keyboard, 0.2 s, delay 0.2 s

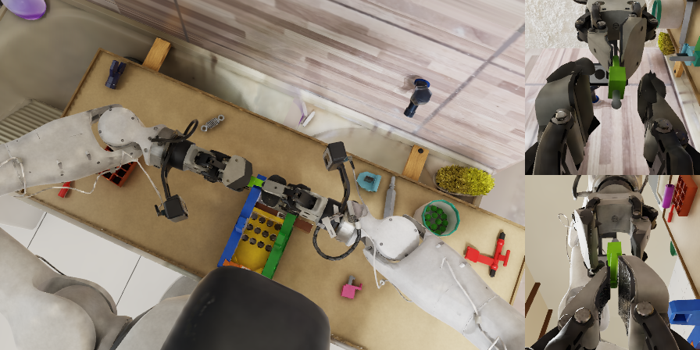R 7 863 163, -91 -1 42, -1 100 0, 5. L -32 863 175, 93 0 -37, -1 100 -1, 31. Camera 1060, 0 98 21, 100 0 0

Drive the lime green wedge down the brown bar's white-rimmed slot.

R> x5 L> x31
